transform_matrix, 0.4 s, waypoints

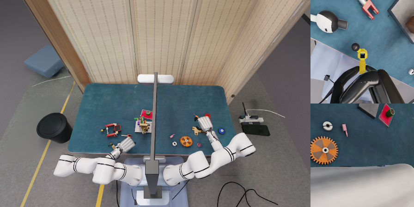R 364 -328 212, 28 57 -77, 86 22 47, 36, tips -26 93 125, -43 121 147, -35 73 84, -48 74 69, -61 80 56. L 239 170 94, -1 -32 -95, 58 -77 25, 11, tips 24 95 109, 52 110 134, 44 73 82, 57 75 69, 70 80 55. Camera -156 -2 1303, 54 -1 -84, -1 -100 1
right matrix: -0.434 0.855 0.283 0.364 0.795 0.215 0.567 -0.328 0.424 0.471 -0.773 0.212; gripper: 0.036; thumb: -0.026 0.093 0.125; index: -0.043 0.121 0.147; middle: -0.035 0.073 0.084; ring: -0.048 0.074 0.069; little: -0.061 0.080 0.056
left matrix: 0.815 0.579 -0.011 0.239 0.546 -0.775 -0.319 0.170 -0.193 0.255 -0.948 0.094; gripper: 0.011; thumb: 0.024 0.095 0.109; index: 0.052 0.110 0.134; middle: 0.044 0.073 0.082; ring: 0.057 0.075 0.069; little: 0.070 0.080 0.055

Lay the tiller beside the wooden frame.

right matrix: -0.433 0.856 0.282 0.364 0.795 0.216 0.567 -0.328 0.425 0.470 -0.774 0.212; gripper: 0.040; thumb: -0.026 0.093 0.124
left matrix: 0.906 0.399 -0.143 0.248 0.391 -0.917 -0.082 0.037 -0.164 0.019 -0.986 0.064; gripper: 0.000; thumb: 0.024 0.094 0.109
